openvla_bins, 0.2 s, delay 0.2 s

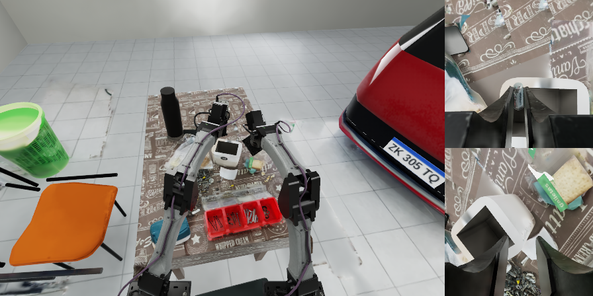R 127 0 952, 13 11 99, 54 83 -16, 30. L -10 -88 989, 12 -25 96, 99 13 -9, 11. Camera 867, 3 -66 -75

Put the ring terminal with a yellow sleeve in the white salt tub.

131 132 125 124 135 142 71 132 130 128 127 129 129 0
